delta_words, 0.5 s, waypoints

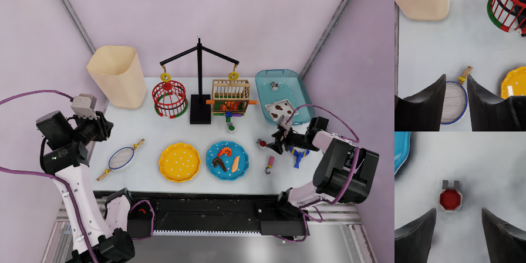R 316 782 415, -70 50 50, 56 -4 83, 55. L -341 567 376, 13 42 90, 99 -1 -14, 25. Camera 849, -2 86 51, 100 3 0

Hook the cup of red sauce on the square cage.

R down 12 near 9 tipnear 3 ccw 2 open 1 L up 1 tipaway 0 open 1
